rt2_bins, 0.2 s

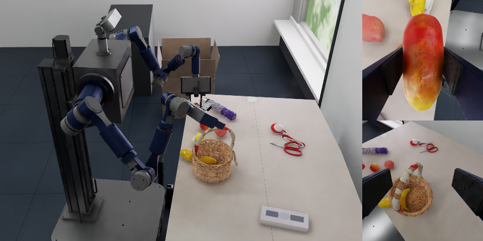R 488 -162 337, 55 54 -64, 70 -71 0, 83. L 382 252 120, 5 -40 -92, -99 -15 1, 44. Camera 504 -1558 1290, -9 82 -56, 99 11 0

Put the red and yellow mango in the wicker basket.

0 128 128 128 128 128 128 9 136 108 134 131 129 134 255
